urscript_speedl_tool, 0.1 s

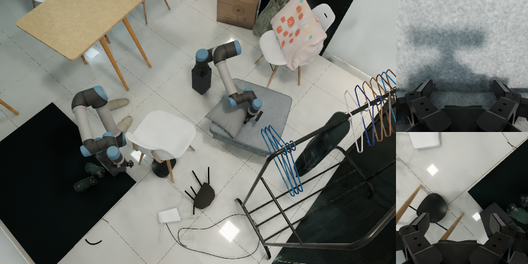R -520 1926 679, 2 100 1, -99 2 -12, 85. L 418 2133 1184, -11 99 8, -54 1 -84, 85. Camera 2529, 0 90 45, 100 0 0

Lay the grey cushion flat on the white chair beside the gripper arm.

speedl(in_tool([0.000, 0.000, 0.000, 0.00, 0.00, 0.00]), a=5) # right
rq_move(0) # right
speedl(in_tool([-0.129, -0.005, 0.016, 0.00, 0.00, 0.00]), a=5) # left
rq_move(0) # left
